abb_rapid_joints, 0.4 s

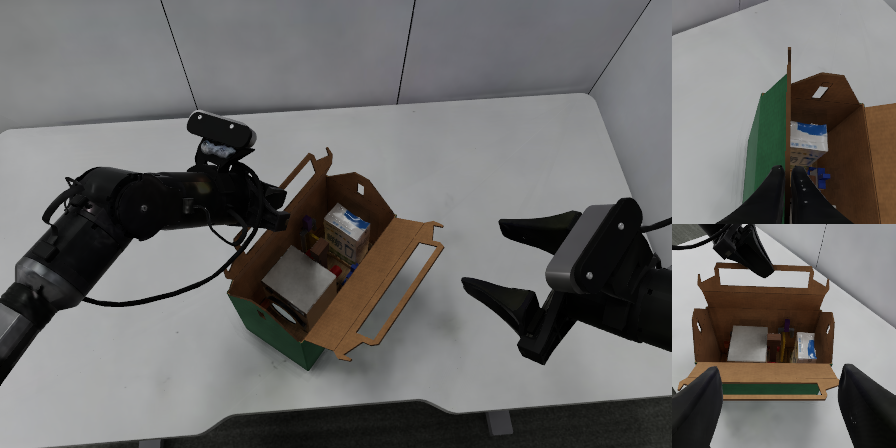R joints 3 50 -71 40 71 -49, 191 -168 404, 57 65 -51, 78 -63 6, 60. L joints -27 89 -80 -22 46 13, 342 46 276, 41 -55 -72, -60 -76 24, 2. Camera 12 -15 845, 45 -2 -89, -5 -100 0
T_ROB_R: MoveAbsJ [2.8,50.3,-70.5,40.3,71.4,-48.6], vmax, fine, tool0;
T_ROB_R: g_MoveTo 60.3;
T_ROB_L: MoveAbsJ [-26.6,89.1,-79.8,-21.7,46.1,13.2], vmax, fine, tool0;
T_ROB_L: g_MoveTo 2.4;

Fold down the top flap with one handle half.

T_ROB_L: MoveAbsJ [-43.2,89.6,-72.6,8.4,36.0,-13.7], vmax, fine, tool0;
T_ROB_L: g_MoveTo 0.0;
